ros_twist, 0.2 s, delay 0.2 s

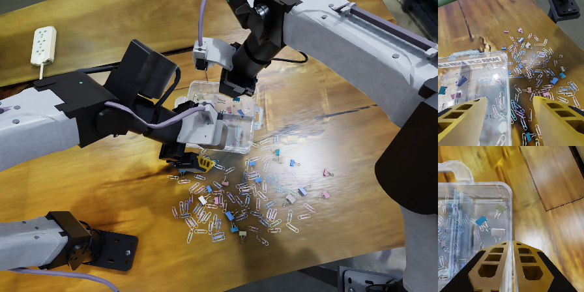R 365 65 110, -2 49 -87, 100 0 -2, 2. L 220 69 124, 4 -68 -73, -99 4 -10, 60. Camera 48 -1 563, 36 12 -92, 15 -99 -7

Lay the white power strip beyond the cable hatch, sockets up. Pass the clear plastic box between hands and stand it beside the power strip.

right_twist: {linear: {x: 0.000, y: 0.000, z: 0.000}, angular: {x: 0.00, y: 0.00, z: 0.00}}
right_gripper: {position: 0.000}
left_twist: {linear: {x: -0.001, y: -0.001, z: 0.000}, angular: {x: 0.00, y: -0.03, z: 0.01}}
left_gripper: {position: 0.058}
